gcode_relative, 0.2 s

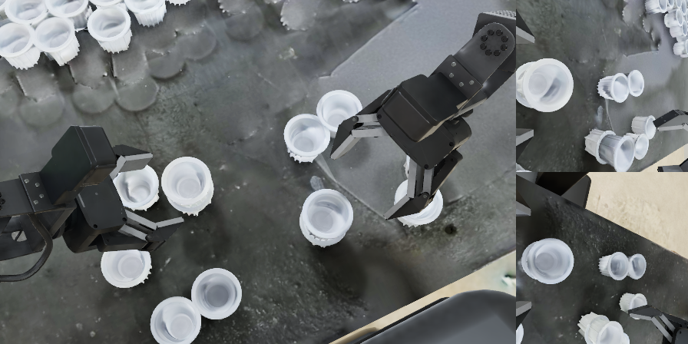R 286 -166 126, -15 65 -75, 97 24 1, 81. L 384 42 89, 2 -76 -64, -100 -3 1, 81. Camera 162 21 753, 28 -13 -95, -42 -91 0

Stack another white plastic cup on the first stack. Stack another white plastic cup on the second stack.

T1 G91 G1 X3.5 Y-29.0 Z-3.6 A0.8 B0.7 C0.9 S80.8
T2 G91 G1 X1.4 Y16.5 Z0.4 A0.9 B-0.3 C-1.0 S80.9
